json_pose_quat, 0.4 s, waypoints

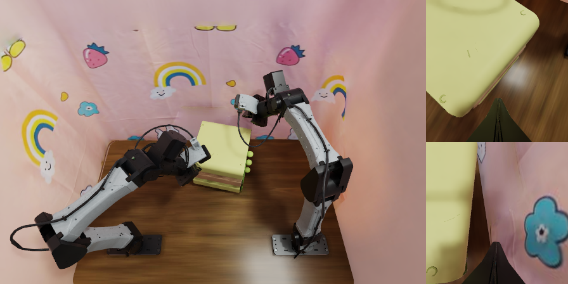R 419 -114 260, 35 53 -77, 94 -16 31, 0. L 200 59 258, 29 -56 -77, -88 -47 1, 0. Camera -133 -6 967, 52 2 -85, 0 -100 -2
{"right": {"position": [0.419, -0.114, 0.260], "rotation": [0.080, -0.687, -0.644, -0.327], "gripper": 0.000}, "left": {"position": [0.200, 0.059, 0.258], "rotation": [0.178, 0.807, -0.485, 0.285], "gripper": 0.000}}

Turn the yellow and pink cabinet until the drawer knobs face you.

{"right": {"position": [0.420, -0.118, 0.261], "rotation": [0.077, -0.688, -0.642, -0.329]}, "left": {"position": [0.199, 0.062, 0.257], "rotation": [0.177, 0.808, -0.484, 0.285]}}
